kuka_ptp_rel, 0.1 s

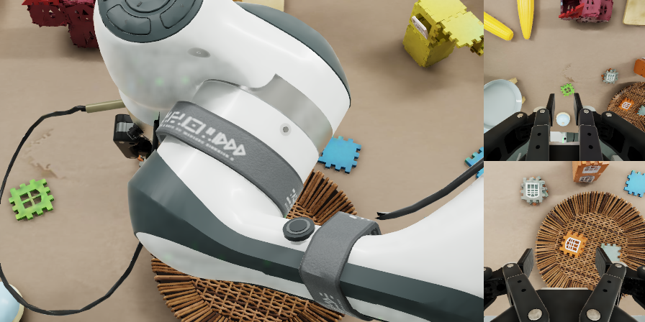R joints 9 2 43 -112 -14 120 59, 382 66 201, 22 -2 -97, -1 -100 2, 72. L joints -3 3 -7 -91 1 91 -10, 560 320 314, -3 1 -100, 4 -100 -1, 28. Camera -7 2 867, 50 2 -86, 4 -100 0

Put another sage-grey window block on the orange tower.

R: PTP_REL {A1 2.08, A2 4.16, A3 -1.08, A4 4.69, A5 -1.14, A6 -1.87, A7 0.32}
R: GRIP(72.2)
L: PTP_REL {A1 -0.08, A2 -0.03, A3 -0.06, A4 -0.06, A5 0.08, A6 0.05, A7 -0.23}
L: GRIP(28.2)
